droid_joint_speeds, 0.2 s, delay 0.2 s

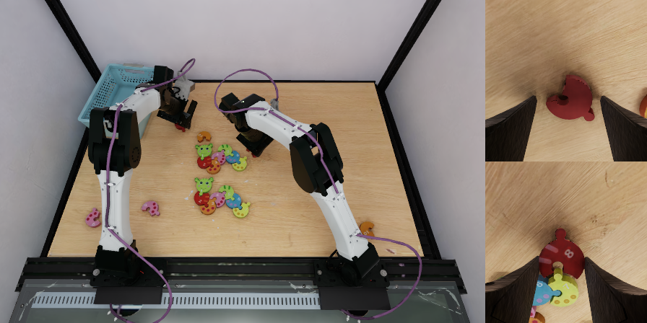R joints 38 140 119 -68 26 85, 403 -47 38, 29 -32 -90, -75 -67 0, 49. L joints -6 137 107 -32 11 18, 535 227 20, 44 -22 -87, -45 -89 0, 73. Camera -119 -3 849, 50 0 -86, 0 -100 0

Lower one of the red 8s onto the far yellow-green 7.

[0.00, 0.00, 0.00, 0.00, 0.00, 0.00, 0.59, 0.00, 0.00, 0.00, 0.00, 0.00, 0.00, 0.19]
